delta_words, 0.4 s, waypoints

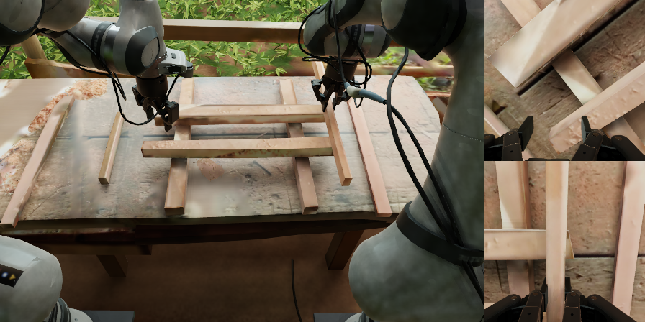R 263 679 801, -4 100 0, 100 4 1, 22. L -216 682 730, -2 100 0, 81 2 -59, 64. Camera 797, 1 75 66, 100 -2 0

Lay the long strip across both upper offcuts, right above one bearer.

R left 65 up 16 near 19 ccw 1 tipright 2 close 22 L left 71 near 5 ccw 19 tipright 1 close 1
